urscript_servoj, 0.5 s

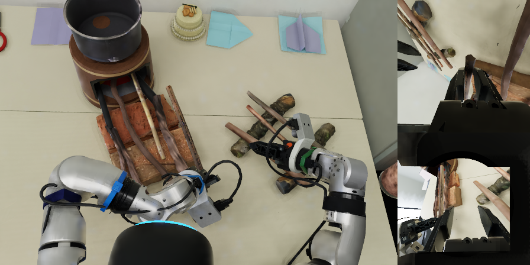R joints -52 -62 14 29 75 75 31, 348 -182 133, 46 70 -55, 30 -70 -65, 48. L joints -90 27 -88 -28 27 55 -62, 275 -57 106, 51 -31 -80, -34 79 -52, 14. Camera 6 -10 847, 45 -4 -89, 6 -100 7
servoj([-0.9150, -1.0790, 0.2424, 0.5131, 1.3159, 1.3039, 0.5479]) # right
rq_move(103) # right
servoj([-1.5716, 0.4669, -1.5337, -0.4904, 0.4636, 0.9673, -1.0884]) # left
rq_move(211) # left

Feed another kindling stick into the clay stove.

servoj([-1.0461, -1.1736, 0.6751, 0.4912, 0.7352, 0.8211, 1.0245]) # right
rq_move(101) # right
servoj([-1.5423, 0.6044, -1.5708, -0.6321, 0.4670, 1.1169, -1.1695]) # left
rq_move(255) # left
